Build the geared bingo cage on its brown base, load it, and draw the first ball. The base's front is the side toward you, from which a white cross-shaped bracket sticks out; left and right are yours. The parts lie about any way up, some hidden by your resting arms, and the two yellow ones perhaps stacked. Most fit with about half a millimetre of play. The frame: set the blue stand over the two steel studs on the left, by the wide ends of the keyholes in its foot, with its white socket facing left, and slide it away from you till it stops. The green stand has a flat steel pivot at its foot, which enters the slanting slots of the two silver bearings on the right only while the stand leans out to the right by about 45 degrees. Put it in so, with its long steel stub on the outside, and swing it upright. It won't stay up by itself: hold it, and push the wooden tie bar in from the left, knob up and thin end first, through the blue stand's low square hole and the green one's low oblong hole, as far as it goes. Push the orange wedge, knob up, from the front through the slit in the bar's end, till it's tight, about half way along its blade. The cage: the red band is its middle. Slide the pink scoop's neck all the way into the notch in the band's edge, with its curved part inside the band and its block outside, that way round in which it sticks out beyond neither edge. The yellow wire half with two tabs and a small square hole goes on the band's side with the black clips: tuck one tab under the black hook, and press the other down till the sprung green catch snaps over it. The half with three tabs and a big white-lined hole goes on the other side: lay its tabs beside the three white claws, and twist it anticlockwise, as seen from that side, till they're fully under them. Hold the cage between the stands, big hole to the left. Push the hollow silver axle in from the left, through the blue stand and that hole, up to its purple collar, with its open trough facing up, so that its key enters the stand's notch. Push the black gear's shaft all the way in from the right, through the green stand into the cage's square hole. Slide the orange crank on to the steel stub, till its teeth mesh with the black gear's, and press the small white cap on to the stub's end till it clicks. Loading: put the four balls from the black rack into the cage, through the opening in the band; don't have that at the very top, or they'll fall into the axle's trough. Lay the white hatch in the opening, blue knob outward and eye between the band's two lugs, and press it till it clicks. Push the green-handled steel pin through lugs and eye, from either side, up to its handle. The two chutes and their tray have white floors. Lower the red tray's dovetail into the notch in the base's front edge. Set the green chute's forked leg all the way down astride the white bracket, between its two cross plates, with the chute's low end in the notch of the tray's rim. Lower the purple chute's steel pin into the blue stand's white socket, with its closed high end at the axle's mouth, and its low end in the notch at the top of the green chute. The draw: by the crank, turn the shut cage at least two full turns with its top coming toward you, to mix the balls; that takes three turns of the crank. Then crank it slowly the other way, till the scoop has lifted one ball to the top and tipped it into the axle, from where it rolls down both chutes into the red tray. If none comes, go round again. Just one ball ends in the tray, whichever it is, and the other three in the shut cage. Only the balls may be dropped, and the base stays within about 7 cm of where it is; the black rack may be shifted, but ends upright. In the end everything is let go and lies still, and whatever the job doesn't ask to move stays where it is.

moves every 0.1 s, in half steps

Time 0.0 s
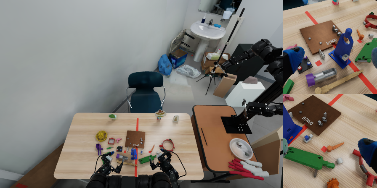C552 R516772327455543578584491553093e542734233 L450767321556530578582493443092e410734232

R528496510496520500500 L453498518489486508500
R555492518490538503500 L406494536479472516500
R567486524488546504500 L382484547480468522500
R566486522488546502500 L385486543478470523500
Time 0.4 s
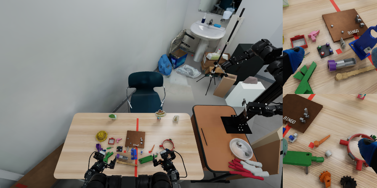C552 R527772330475549584595495531093e539736232 L432768327537547580592495460092e407733234

R564484523489546501500 L384486546480468522500
R565482524490546503500 L384486546480468522500
R565484524490546503500 L429490528489482513500
R564482527492546502500 L474494511497494504500
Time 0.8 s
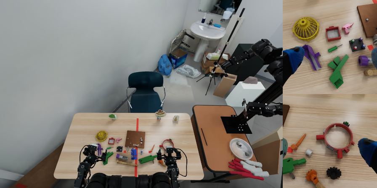C552 R541770334504557582600497498093e537740235 L414765335518559579597503476092e401733240

R534486518497526504500
R507490510501506502500
hold
hold
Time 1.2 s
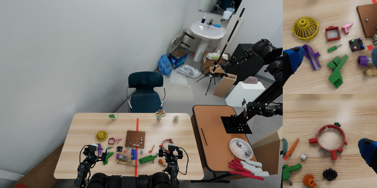C552 R544768336510557582599497490093e536743238 L414765335518559579597503476092e401733240

hold
hold
L530502498491506505460
L560504498482512509460
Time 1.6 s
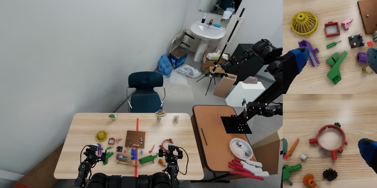C552 R544768336510557582599497490093e536743238 L417767334518564575597502475069e400733242

L580496501483518511460
L578496502483518511476
L578498502482518509488
L574496504483516511500
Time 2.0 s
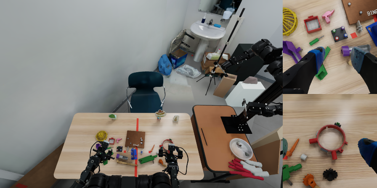C552 R544768336509557582600497490093e536743238 L432768333520576562593505464036e396735254

L574496504483516511500
L578496502482518509500
L574494504484516508500
L577496505484516508500
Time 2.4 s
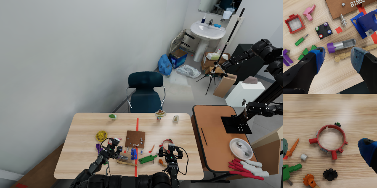C552 R544768336509557582600497490093e536743238 L447768333519586548588507452036e399741272

L577498505482516509500e539514599
L574500504481516508500e519480610
L568500505483516511500
L562500506484514513500
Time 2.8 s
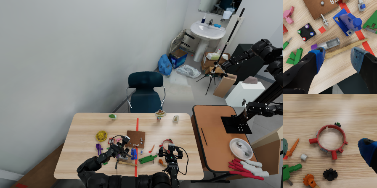C552 R544768336509557582600497490093e536743238 L462769332518593532582504443036e404738292

L555498505487512509500
L541500505490508507500
L522502504496504505500
L512510505499502503500
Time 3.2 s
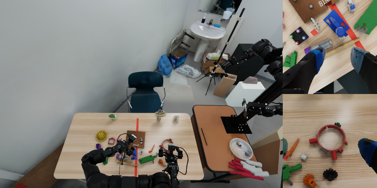C552 R544768336509557582600497490093e536743238 L469770333516595526579504438036e409733304

L510520502498502501500e502488512
L512520501e503488514
L507514505499502503500
L507512505
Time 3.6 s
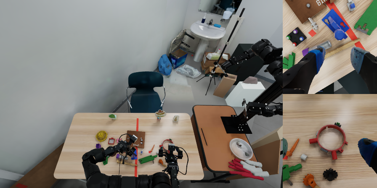C552 R544768336509557582600497490093e536743238 L470773333515596524578503438036e410732305

L510514502
L508514503
L506510499
L504506500498502501500
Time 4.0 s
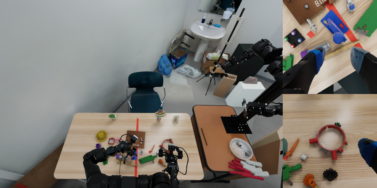C552 R544768336509557582600497490093e536743238 L471775334515596523578503438036e411732305

L504506500
L505504502
L504502500
L504502500
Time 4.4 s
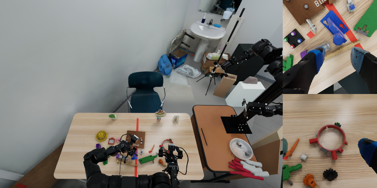C552 R544768336509557582600497490093e536743238 L471776334514596523578503438036e411733306

hold
hold
hold
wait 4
L504514503
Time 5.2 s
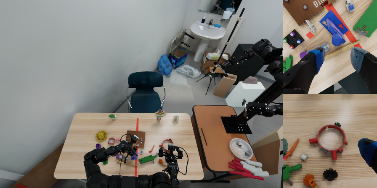C552 R544768336509557582600497490093e536743238 L472776334515596523578503437036e412733305

L505526504
L504530503
L501518502
L502514504
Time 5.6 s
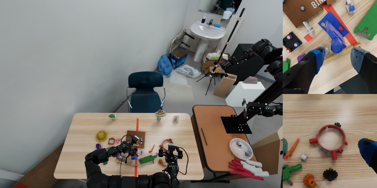C552 R544768336509557582600497490093e536743238 L473781335515596523578503437036e413735305

L503514505
L502516504
L502514504
L502514504
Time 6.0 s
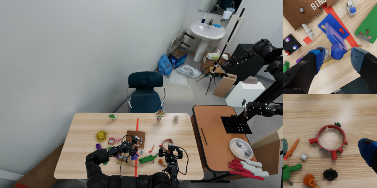C552 R544768336509557582600497490093e536743238 L473784335515596523578503437036e414736304

L502514504501502502500e509514491
L501508502501502502464e507512492
L502502499497500499464
L498498501500498500479
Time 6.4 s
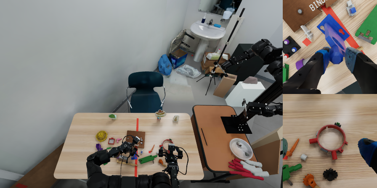C552 R544768336509557582600497490093e536743238 L474785335515596523576503436020e415737303

L496498502500498500480
L498498501500498500480
L496500502500498500480
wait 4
L500498500500500500514
L501498502500500500512
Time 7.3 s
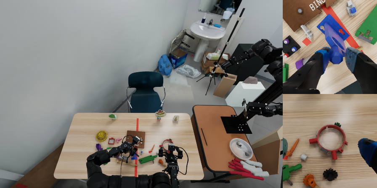C552 R544768336509557582600497490093e536743238 L474785335515596522577503436026e415737303

L501500502500500500510
hold
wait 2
L497480495
L494460492
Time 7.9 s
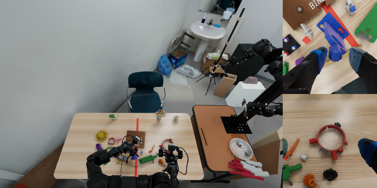C552 R544768336509557582600497490093e536743238 L474783335514597522577503436031e415737304

L494448494
L490450494
L495470496
L498488501
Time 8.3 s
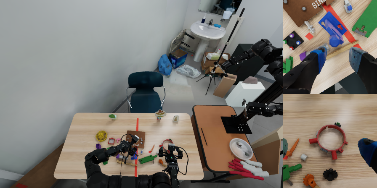C552 R544768336509557582600497490093e536743238 L473776334515596523577503436031e413734305

hold
hold
L493486499
L490474498
L495486503
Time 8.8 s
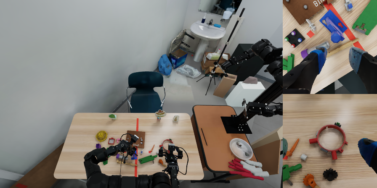C552 R544768336509557582600497490093e536743238 L472773334515596522577503436031e412733306

L499504503
L498516501e495492503
L501516502e496492505
L496514505
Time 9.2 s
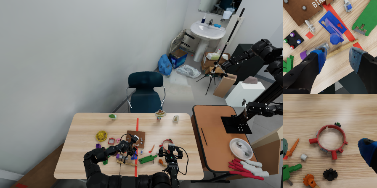C552 R544768336509557582600497490093e536743238 L472775334516596522576503435031e412732306

L497510504
L500508500
L499506498
L499506498
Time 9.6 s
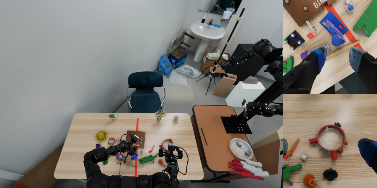C552 R544768336509557582600497490093e536743238 L472775334515596523577503436031e412732306

L499504498
L499504498
L499504498
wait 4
L504514503
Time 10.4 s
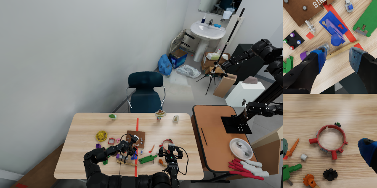C552 R544768336509557582600497490093e536743238 L472776334515596523577503436031e412733306

L506526503
L505530502
L507518501
L506512503
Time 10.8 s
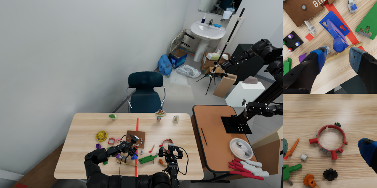C552 R544768336509557582600497490093e536743238 L472781335514596522577503437031e412734305

L506512503
L507514501
L507514501
L506514503
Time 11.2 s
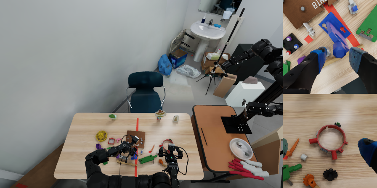C552 R544768336509557582600497490093e536743238 L472784335514596522577503437031e413735304

L506514503e511518490
L504508500500502500468e509516491
L505502497499500498468
L500500500500500500481
